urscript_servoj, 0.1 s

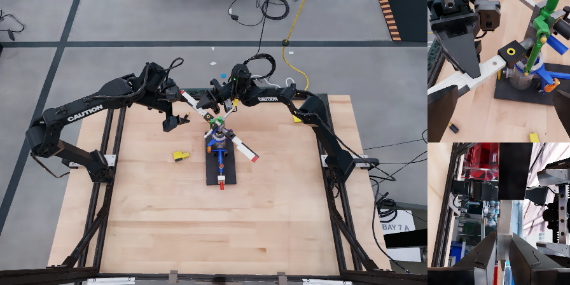R joints -39 138 93 51 -73 -88, 215 73 186, -56 83 3, -4 -6 100, 11. L joints 33 80 72 -40 16 20, 169 115 238, 12 -69 -71, -99 -14 -3, 79. Camera -300 -2 1023, 40 2 -92, 1 -100 -2
servoj([-0.6798, 2.4051, 1.6159, 0.8884, -1.2725, -1.5370]) # right
rq_move(220) # right
servoj([0.5782, 1.3921, 1.2607, -0.7012, 0.2759, 0.3461]) # left
rq_move(3) # left

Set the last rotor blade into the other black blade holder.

servoj([-0.6794, 2.3913, 1.5905, 0.9020, -1.2753, -1.5353]) # right
rq_move(255) # right
rq_move(1) # left
